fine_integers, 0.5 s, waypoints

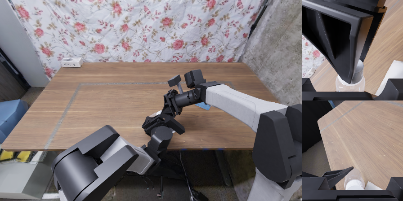R 395 -26 123, 17 82 -55, 82 -43 -38, 32. L 400 31 74, 99 -3 -16, -13 -70 -70, 42. Camera 11 43 627, 69 -3 -73, -3 -100 1
39486,-2638,12277,-20296,-9738,-7354,3246,39950,3062,7406,-19068,8275,-16508,4219

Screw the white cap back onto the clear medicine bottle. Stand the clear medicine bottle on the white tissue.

38886,-2623,11277,-21386,-7663,-6025,0,39849,2591,7853,-19117,8411,-16936,0
